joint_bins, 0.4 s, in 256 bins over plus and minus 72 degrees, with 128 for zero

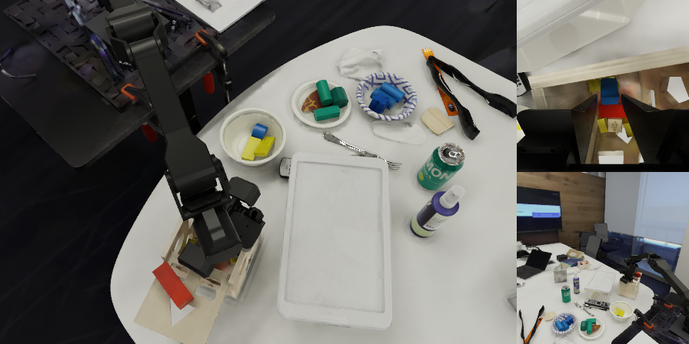R joints -24 160 133 -54 -10 -34, 514 -193 90, 20 10 -97, 20 -98 -6, 36. Camera 724 -342 845, -32 34 -88, 74 67 0

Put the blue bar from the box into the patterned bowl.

128 128 128 128 129 128 108
